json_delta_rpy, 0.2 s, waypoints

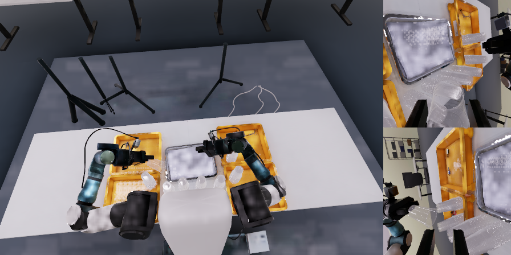R 347 -53 271, 15 89 -42, -12 -41 -91, 21. L 306 229 304, 15 -78 -61, -17 -62 76, 47. Camera -145 6 1334, 52 -2 -85, -9 -100 -2

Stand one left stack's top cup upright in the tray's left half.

{"right": {"position": {"x": 1.5, "y": 12.6, "z": -3.0}, "rotation": {"roll": 3.5, "pitch": 0.0, "yaw": -0.5}, "grip": 0.41}, "left": {"position": {"x": 4.5, "y": -2.5, "z": -1.9}, "rotation": {"roll": -4.9, "pitch": 1.7, "yaw": 4.0}, "grip": 0.89}}
